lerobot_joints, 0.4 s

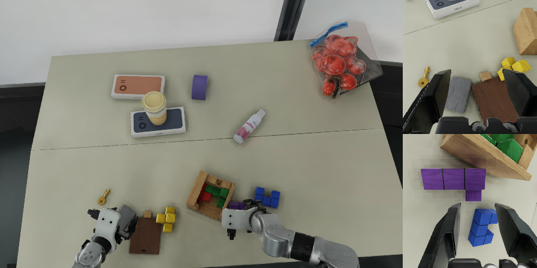R joints -70 -69 72 -39 32 63 18, 283 -111 63, 43 22 -88, 90 2 45, 38. L joints 15 53 42 -46 -67 66 -9, 249 217 127, 78 -29 -56, -35 -94 -1, 60. Camera 48 -8 1058, 43 3 -90, 3 -100 -2
{"right_j1.pos": -70.5, "right_j2.pos": -68.8, "right_j3.pos": 72.0, "right_j4.pos": -38.6, "right_j5.pos": 32.5, "right_j6.pos": 62.9, "right_j7.pos": 18.1, "right_grip.pos": 46, "left_j1.pos": 15.3, "left_j2.pos": 52.6, "left_j3.pos": 42.5, "left_j4.pos": -46.4, "left_j5.pos": -66.8, "left_j6.pos": 65.6, "left_j7.pos": -9.2, "left_grip.pos": 73}

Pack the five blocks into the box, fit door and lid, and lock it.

{"right_j1.pos": -70.1, "right_j2.pos": -68.7, "right_j3.pos": 72.5, "right_j4.pos": -38.5, "right_j5.pos": 32.0, "right_j6.pos": 63.1, "right_j7.pos": 17.7, "right_grip.pos": 47, "left_j1.pos": 15.3, "left_j2.pos": 52.6, "left_j3.pos": 42.5, "left_j4.pos": -46.4, "left_j5.pos": -66.8, "left_j6.pos": 65.6, "left_j7.pos": -9.2, "left_grip.pos": 73}
